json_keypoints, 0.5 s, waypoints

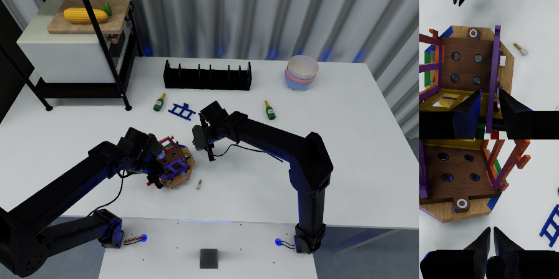R 324 61 98, 20 57 -80, 89 24 40, 5. L 201 165 113, 28 -42 -86, -84 -54 -1, 22. Camera -171 4 853, 56 1 -83, 2 -100 1
{"right": {"points": [299.5, -6.7, 193.7, 312.9, 58.1, 92.9, 334.7, 64.1, 102.6]}, "left": {"points": [167.2, 215.4, 216.8, 183.1, 153.5, 113.0, 218.7, 176.4, 113.5]}}

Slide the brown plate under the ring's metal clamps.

{"right": {"points": [301.3, 7.3, 201.3, 301.4, 59.3, 92.5, 324.0, 64.8, 97.8]}, "left": {"points": [161.8, 224.9, 246.8, 178.9, 156.4, 147.6, 215.3, 178.3, 147.8]}}
